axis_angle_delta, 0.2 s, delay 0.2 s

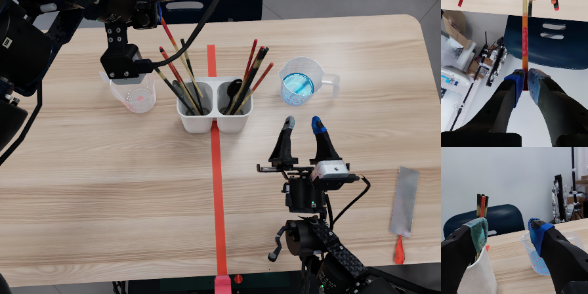R 344 -149 200, 98 -3 21, 2 -98 -21, 39. L 470 83 326, 44 -32 -84, 14 95 -29, 5. Camera 140 7 754, 28 -2 -96, -5 -100 1

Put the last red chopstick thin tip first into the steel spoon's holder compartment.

right position: 0.0 0.0 0.0; gripper: 4.0
left position: -0.6 -0.3 -6.3; rotation: 0.39 -0.65 0.65 1.2; gripper: 0.0
